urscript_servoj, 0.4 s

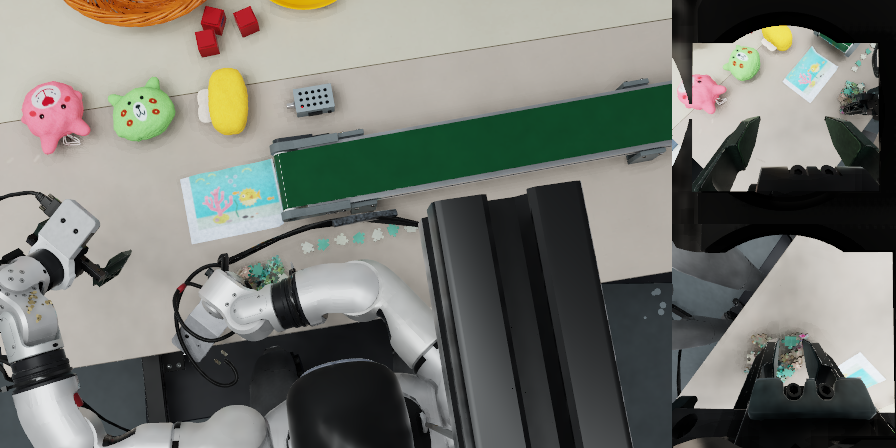R joints -94 15 84 28 6 50 65, 199 140 17, 8 2 -100, 75 66 8, 27. L joints -61 95 -46 18 -47 28 -71, 300 279 155, 40 -49 -77, -77 -64 1, 76. Camera 89 7 1240, 15 -3 -99, -18 -98 0
servoj([-1.6416, 0.2590, 1.4580, 0.4897, 0.1079, 0.8795, 1.1353]) # right
rq_move(171) # right
servoj([-1.0603, 1.6578, -0.8001, 0.3066, -0.8235, 0.4968, -1.2353]) # left
rq_move(18) # left

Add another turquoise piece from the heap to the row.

servoj([-1.6429, 0.2567, 1.4601, 0.4804, 0.1064, 0.8938, 1.1332]) # right
rq_move(201) # right
rq_move(19) # left
